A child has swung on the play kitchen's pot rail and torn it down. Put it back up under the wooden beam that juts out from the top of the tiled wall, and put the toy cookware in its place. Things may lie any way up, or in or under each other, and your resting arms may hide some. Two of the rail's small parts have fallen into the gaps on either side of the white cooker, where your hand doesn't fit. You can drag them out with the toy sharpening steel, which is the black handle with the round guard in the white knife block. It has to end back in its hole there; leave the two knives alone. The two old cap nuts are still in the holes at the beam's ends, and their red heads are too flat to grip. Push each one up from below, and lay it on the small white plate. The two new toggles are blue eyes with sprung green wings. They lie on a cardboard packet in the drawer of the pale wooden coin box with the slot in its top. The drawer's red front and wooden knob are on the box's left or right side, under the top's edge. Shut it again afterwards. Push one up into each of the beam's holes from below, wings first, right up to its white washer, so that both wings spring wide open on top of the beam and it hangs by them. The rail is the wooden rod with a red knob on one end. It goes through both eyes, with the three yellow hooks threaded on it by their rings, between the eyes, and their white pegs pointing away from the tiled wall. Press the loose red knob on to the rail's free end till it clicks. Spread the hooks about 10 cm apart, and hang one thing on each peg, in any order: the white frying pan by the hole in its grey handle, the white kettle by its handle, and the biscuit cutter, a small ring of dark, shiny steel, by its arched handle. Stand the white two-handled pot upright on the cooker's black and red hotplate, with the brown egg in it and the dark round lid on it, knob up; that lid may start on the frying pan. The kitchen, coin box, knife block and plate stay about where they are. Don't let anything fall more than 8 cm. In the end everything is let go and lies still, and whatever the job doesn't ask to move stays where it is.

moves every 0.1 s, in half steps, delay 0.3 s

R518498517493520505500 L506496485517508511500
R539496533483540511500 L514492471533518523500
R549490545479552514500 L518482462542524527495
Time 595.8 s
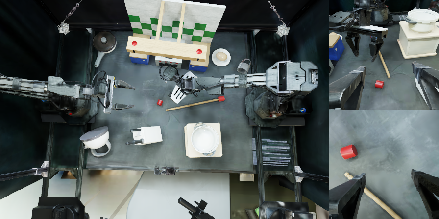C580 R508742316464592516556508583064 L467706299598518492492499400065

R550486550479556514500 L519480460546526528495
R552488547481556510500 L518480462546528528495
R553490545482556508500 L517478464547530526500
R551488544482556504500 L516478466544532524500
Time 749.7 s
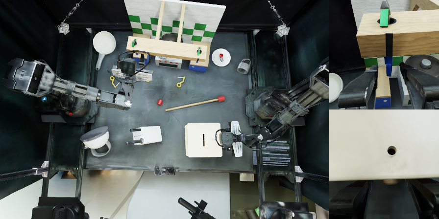C580 R557748256442581496495502600043 L471690344517515597598500483029

R499502506505496503500
R498502508505496503500
R498502508508496502500
R500502509506496501500
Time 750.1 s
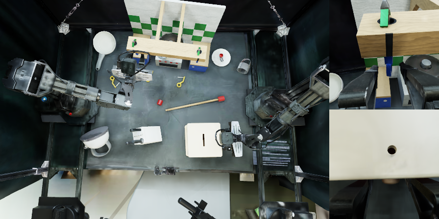C580 R557748256442581496495501600043 L471690344517515597598500483029

R500502509506496501500
R498502508506496501500
R498502508506496501500
R518470510 L497498469
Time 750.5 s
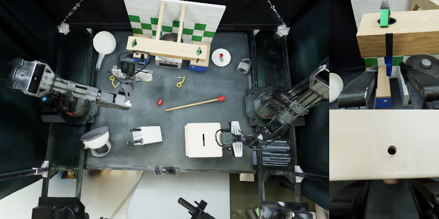C580 R557748256442581496495501600043 L471690344517515597598500483029

R540438510504498502500 L494496435
R542450564508496486500 L496544427496512503500
R537482620515494467500 L499592436493522505500
R521514666517500461500 L500632462491530509505
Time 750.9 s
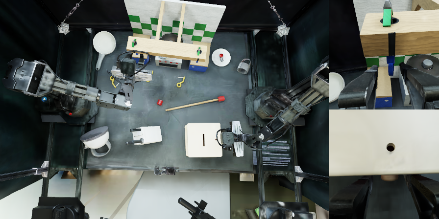C580 R559745256442582496495501600043 L469690343516515598599500484029

R520532677516502459500 L504648480492534511505
R520532668510498465500 L504654489490536510506
R520530659507496467500 L502656492487536511500
R525528637501496473500 L498652492484536512500
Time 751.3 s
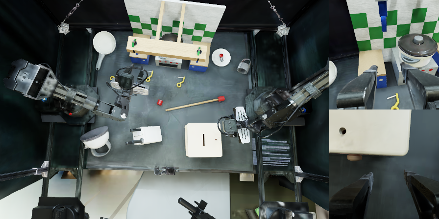C580 R565740274457590498486496599043 L469705334528519594596500471033

R528526616496496477500 L495648493482536515500
R524518586497496485500 L491628495484530516500
R519514565497496489500 L489610496487526516500
R513510534497496494500 L487584495491520513505
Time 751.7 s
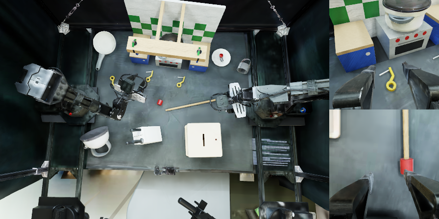C580 R569744302474597498479496598043 L471734331549531581586499449037

R508508514 L486566497491516513505
R505506503 L488540500495508509500
R506506501 L488522505499502506500
R505506503 L488512505
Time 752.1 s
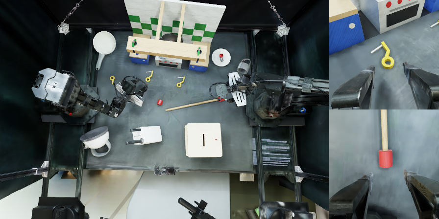C580 R570745309476597496478499598043 L470748330557539572579499438040

R507506504 L488508505
R507506504 L488508505
R508506502 L485510506
R507506504 L488508505
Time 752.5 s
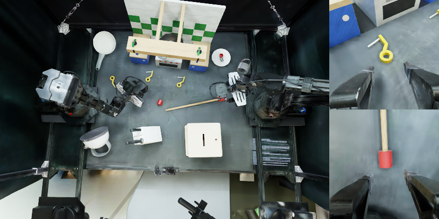C580 R570745309476597496479499598043 L470751329559542569577499436041

R507506504 L488508505
R507506504 L488508505
R507506504 L488508505
R508508502 L488508505
R508508502 L488508505
R507506504 L487508507
R505536496503496495500 L488508505
R503564490501498494500 L488506505
R504576489499498493500 L488506505
R509572491499498493500 L488508505
R511558497501498494500 L488506505
R514546496501496494500 L487508507
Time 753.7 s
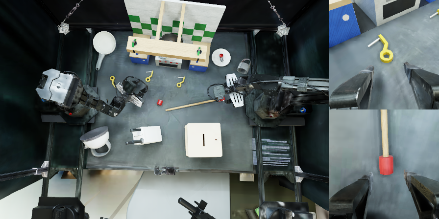C580 R568750309476597496478499598043 L470751329559542569577499436041

R516532495499496493500 L487508507
R518520496499494493500 L488506505
R514512499500496496460 L487508507
R511506501502496496460 L487508507
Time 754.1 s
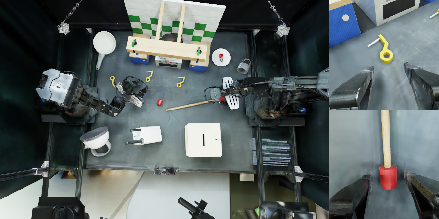C580 R567757308476597496480499598043 L470751329559542569577499436041

R512508502502496496471 L487508507
R513508500502496496478 L488508505
R513508500502496496478 L487506507
R513508500500496496478 L487508507
